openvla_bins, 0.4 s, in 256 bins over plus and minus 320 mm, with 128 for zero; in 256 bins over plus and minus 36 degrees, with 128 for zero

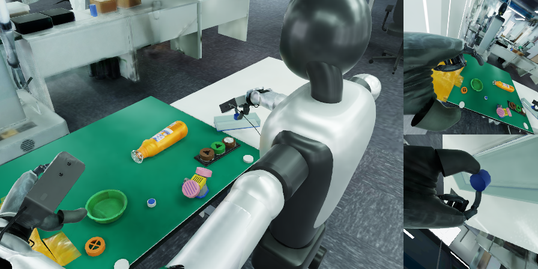R 177 -95 1535, -1 79 61, -34 -57 74, 32, tips 50 122 95, 38 140 133, 23 110 67, 1 114 69, -21 114 67. L -255 101 602, 53 7 84, 73 46 -50, 96, tips 58 -62 138, 79 -167 139, 47 -101 73, 25 -111 71, 5 -114 70. Camera 886, 0 -81 -58

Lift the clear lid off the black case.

128 132 131 127 129 128 132 127 126 131 128 128 128 128 128 128 128 128 128 128 128 128 128 128 128 128 128 128 255 128 128 128 128 128 128 128 128 128 128 128 128 128 128 128
